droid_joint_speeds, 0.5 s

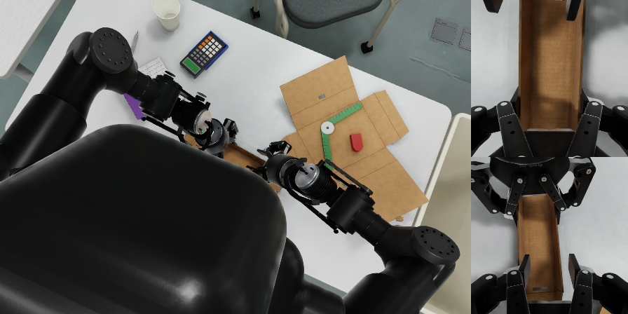R joints 40 -19 7 86 36 -30 -11, 250 -37 69, 9 53 -85, 99 -14 2, 49. L joints -69 2 31 -76 -64 25 5, 242 42 13, -2 -29 -96, -100 3 1, 63. Camera 89 -55 1047, 15 7 -99, 44 -90 0

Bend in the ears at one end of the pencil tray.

[0.00, 0.00, 0.00, 0.00, 0.00, 0.00, 0.00, 0.43, 0.02, -0.02, 0.01, 0.04, 0.01, -0.02, 0.00, 0.29]
